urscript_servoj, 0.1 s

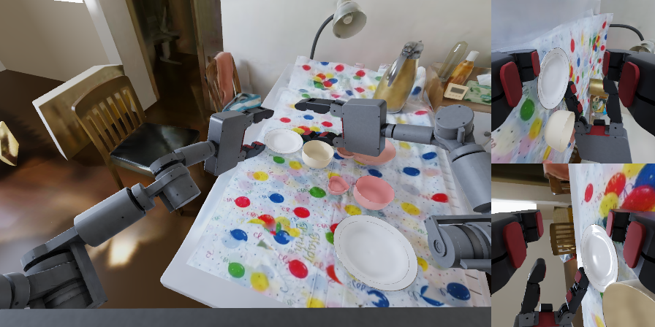R joints 154 -84 85 39 63 -56 -151, 890 -225 79, 67 66 -34, -21 -27 -94, 106. L joints -121 -101 144 -74 13 37 -125, 835 -67 78, 76 -55 -35, 27 -23 94, 106. Torso joints 392. Base. Head 0 45. Camera 134 0 604, 70 0 -71, 0 -100 0
servoj([2.6930, -1.4616, 1.4787, 0.6758, 1.1012, -0.9802, -2.6409]) # right
rq_move(0) # right
servoj([-2.1143, -1.7667, 2.5074, -1.2894, 0.2236, 0.6511, -2.1804]) # left
rq_move(0) # left
set_torso([0.392])
set_base([0.000, 0.000, 0.0000])
set_head([0.0000, 0.7855])

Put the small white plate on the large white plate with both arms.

servoj([2.6991, -1.4589, 1.4709, 0.6929, 1.0987, -0.9993, -2.6049]) # right
servoj([-2.1373, -1.7493, 2.5262, -1.3058, 0.1979, 0.6670, -2.2010]) # left
set_base([0.000, 0.000, -0.0003])
set_head([-0.0001, 0.7837])
